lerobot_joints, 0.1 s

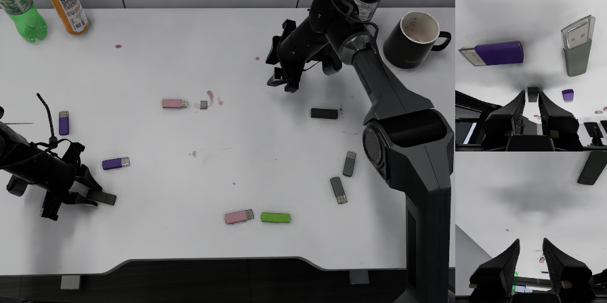R joints 16 141 -119 19 65 97, 492 -113 58, 8 35 -93, -100 1 -8, 42. L joints 10 109 -43 -40 48 -34, 241 243 16, -12 -49 -86, 97 -23 0, 24. Camera 0 -1 852, 37 -2 -93, 0 -100 2
{"right_j1.pos": 15.7, "right_j2.pos": 141.2, "right_j3.pos": -119.2, "right_j4.pos": 19.3, "right_j5.pos": 65.5, "right_j6.pos": 96.8, "right_grip.pos": 42, "left_j1.pos": 9.7, "left_j2.pos": 109.1, "left_j3.pos": -43.1, "left_j4.pos": -39.9, "left_j5.pos": 47.9, "left_j6.pos": -34.2, "left_grip.pos": 24}

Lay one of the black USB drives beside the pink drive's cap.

{"right_j1.pos": 15.7, "right_j2.pos": 141.2, "right_j3.pos": -119.2, "right_j4.pos": 19.3, "right_j5.pos": 65.5, "right_j6.pos": 96.8, "right_grip.pos": 42, "left_j1.pos": 9.4, "left_j2.pos": 109.0, "left_j3.pos": -43.7, "left_j4.pos": -39.0, "left_j5.pos": 48.2, "left_j6.pos": -35.1, "left_grip.pos": 8}
